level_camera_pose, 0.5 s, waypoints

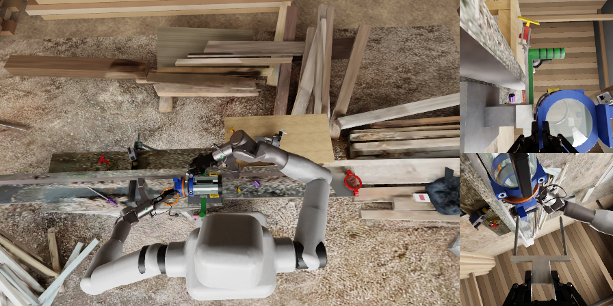R -168 983 264, -81 55 -20, -3 -38 -92, 26. L -262 1224 228, 85 0 52, 0 -100 0, 5. Camera 1349, -1 95 32, 100 1 0
R458746316419555480497462408026 L434806307585500552500400500005

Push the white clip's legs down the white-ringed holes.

R455756308435576497504499400000 L434806307585500552500400500000
